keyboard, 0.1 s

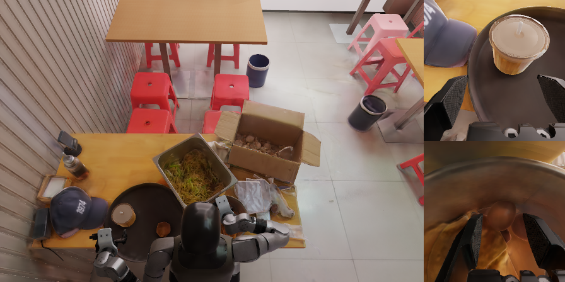R 59 1135 363, -20 75 63, 93 -4 36, 45. L -383 1098 248, -13 61 78, 98 -1 17, 81. Camera 1193, 1 84 54, 100 -2 0

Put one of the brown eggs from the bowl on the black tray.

R> f1 w1 x1
